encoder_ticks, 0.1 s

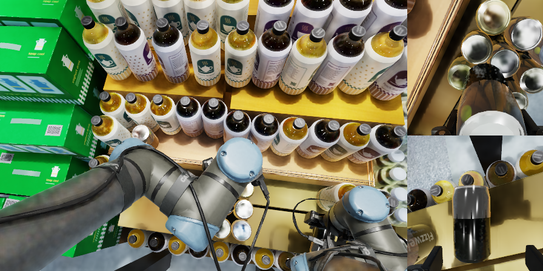R joints -70 -124 -148 -12 87 -145, 289 -355 125, -23 -11 -97, 25 95 -16, 88. L joints -117 -111 -120 -49 97 32, 356 5 261, -9 16 -98, -87 -50 0, 64. Camera 288 -30 950, 31 12 -94, 14 -99 -8
1246,639,365,1906,3039,402,88,712,790,682,1492,3152,2411,64

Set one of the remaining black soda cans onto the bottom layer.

1223,631,372,1904,3022,337,87,712,790,682,1492,3152,2411,24
